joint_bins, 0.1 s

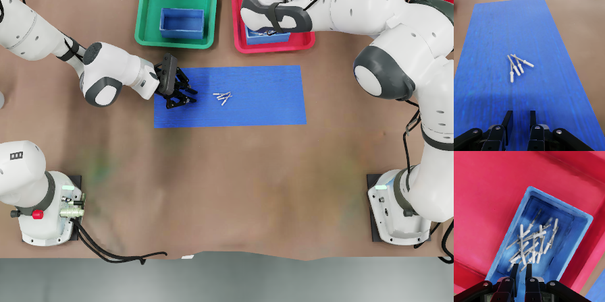R joints 41 40 -4 -96 4 137 93, 544 -111 55, 1 1 -100, -85 -53 -1, 12. L joints 16 51 -42 -144 46 196 40, 314 104 17, -7 -69 -72, -99 11 0, 24. Camera -158 -23 1257, 23 1 -97, 0 -100 -1

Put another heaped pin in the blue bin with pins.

131 122 128 123 126 127 129 37 128 128 128 128 128 128 128 71
